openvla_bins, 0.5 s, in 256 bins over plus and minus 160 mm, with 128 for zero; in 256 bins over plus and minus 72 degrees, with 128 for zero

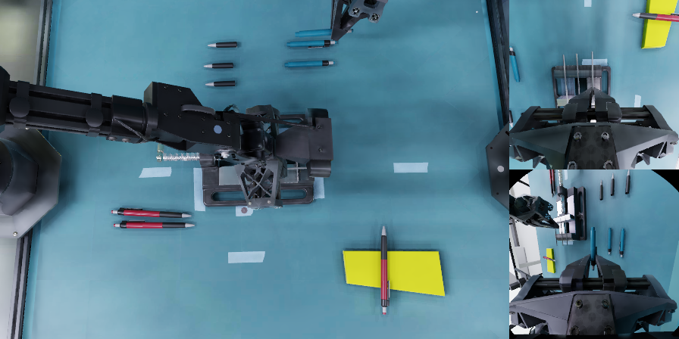R 134 -227 719, -30 64 70, 0 -74 68, 8. L 43 -1 738, 39 20 90, 1 97 -22, 0. Camera 782, -4 -22 -98

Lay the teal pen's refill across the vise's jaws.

128 128 128 128 128 128 0 129 130 128 128 128 128 65
